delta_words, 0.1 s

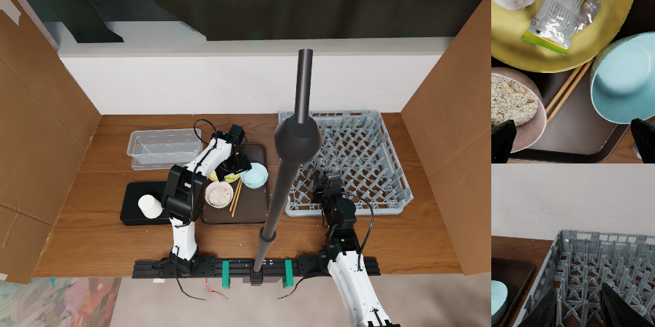R 261 775 413, -13 7 99, 99 -6 13, 33. L -42 894 479, 13 99 3, 92 -13 37, 90. Camera 1006, 0 86 51, 100 0 0

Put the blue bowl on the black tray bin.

R right 0 tipaway 0 open 1 L right 19 up 4 away 6 tipaway 1 ccw 1 tipright 2 open 1
